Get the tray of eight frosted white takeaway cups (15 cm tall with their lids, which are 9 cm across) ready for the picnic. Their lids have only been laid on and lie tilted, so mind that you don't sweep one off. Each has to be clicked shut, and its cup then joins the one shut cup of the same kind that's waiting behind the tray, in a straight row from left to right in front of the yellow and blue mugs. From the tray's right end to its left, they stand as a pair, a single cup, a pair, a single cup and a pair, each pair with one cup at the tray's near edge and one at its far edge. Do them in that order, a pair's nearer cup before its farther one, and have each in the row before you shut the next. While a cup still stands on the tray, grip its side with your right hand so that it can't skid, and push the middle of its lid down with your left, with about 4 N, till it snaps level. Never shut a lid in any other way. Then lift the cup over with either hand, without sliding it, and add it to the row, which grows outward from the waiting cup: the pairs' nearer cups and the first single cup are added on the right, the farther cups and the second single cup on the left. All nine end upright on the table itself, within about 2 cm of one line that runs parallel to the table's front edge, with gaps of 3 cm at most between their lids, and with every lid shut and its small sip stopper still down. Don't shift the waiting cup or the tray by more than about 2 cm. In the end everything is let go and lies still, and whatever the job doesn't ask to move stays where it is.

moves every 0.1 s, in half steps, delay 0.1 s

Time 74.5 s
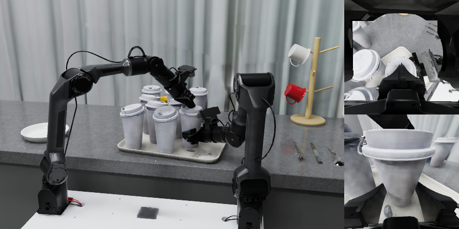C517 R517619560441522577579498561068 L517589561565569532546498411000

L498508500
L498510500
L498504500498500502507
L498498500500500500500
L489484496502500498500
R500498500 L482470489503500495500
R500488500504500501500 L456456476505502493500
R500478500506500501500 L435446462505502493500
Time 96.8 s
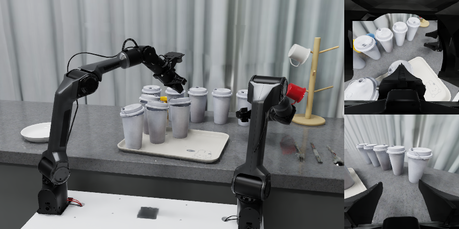C517 R573609590464525590593499537089 L507580585560565547563498422000

R363526405496488501500
R352534432497488505500
R353542450495488505500
R354554474495482503500
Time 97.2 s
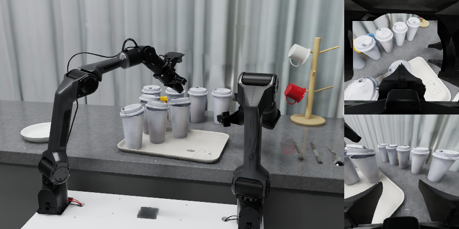C517 R547608573457523587589497545089 L507580585560565547563498422000

R355560490495476503500
R373564505494472501500
R387570515492472502500
R417566515490476500500
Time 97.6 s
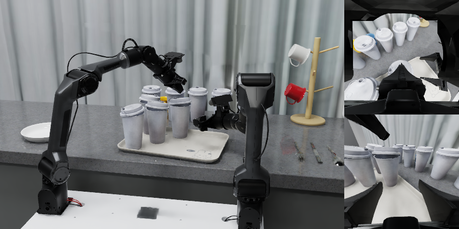C517 R526613572446522581583497556089 L507580585560565547563498422000

R440552514494480501500
R463540507494486501500
R476534503496490501500
R480528500496490501500
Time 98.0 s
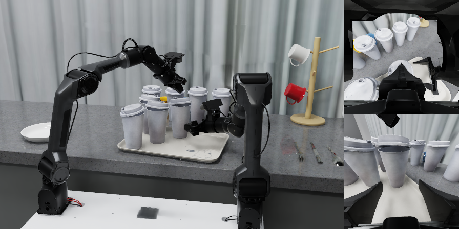C517 R521616574443524578580497560089 L507580585560565547563498422000

R482526500496490501500
R482526500495490503500
R481528498495490503500
R485522495496492501500
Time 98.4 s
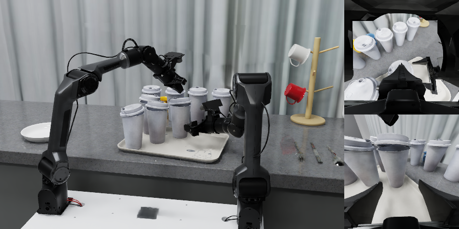C517 R521618575442524578580498560089 L507580585560565547563498422000

R489512496498494500500
R493506497
R496502499
hold
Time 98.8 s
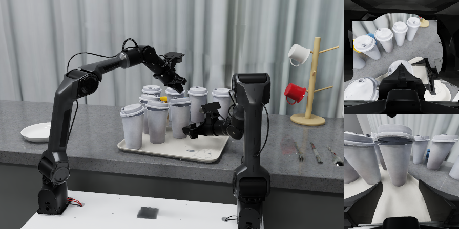C517 R520619574440525576578499562089 L507580585560565547563498422000

hold
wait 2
R495502505500498500500 L500500500500500500490
R487504509500496500500 L500502500
R472504522502492500500
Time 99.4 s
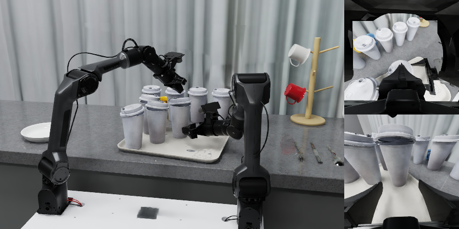C517 R519619575439524576578499563089 L507580585560565547563498422000

R459504531504490499500
R456502537504488501500 L502504500500500502500
R459500539506490501500 L502508500
R465496538506492501500 L502516502498500502500
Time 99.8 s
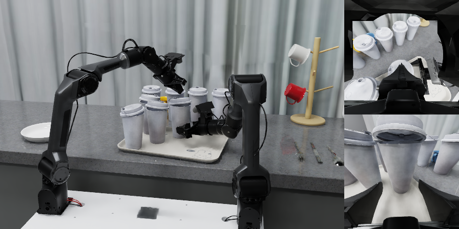C517 R513620580435523572574498568089 L507581585560566546563498422000

R468494533506492501500 L502520502497500505500
R478492523504496501500 L502518502
R488492513 L502516500
R495494505 L500508498
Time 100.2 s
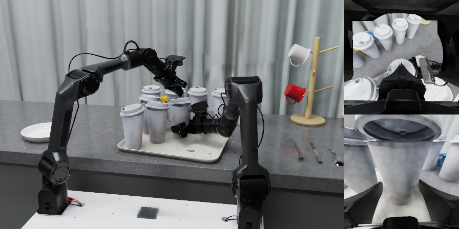C517 R508621585432521570571497570089 L507584585559567545563498422000

R500494502 L500504498
R502500500500500500481
R502502498498500500481
R502504498498500500481
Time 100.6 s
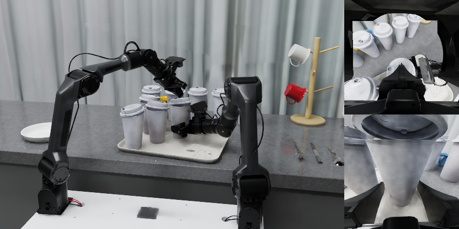C517 R507622585431522569570497571076 L507585585558568545563498422000

R501502496498500500490
R501500496498502500495
hold
R504498497
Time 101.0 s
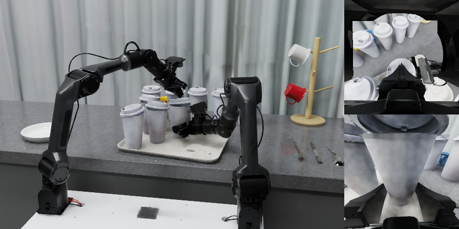C517 R507622585431522569570497571065 L507585585558568545563498422000

R504498497
R504498497500502500507
R504500497
R504500497
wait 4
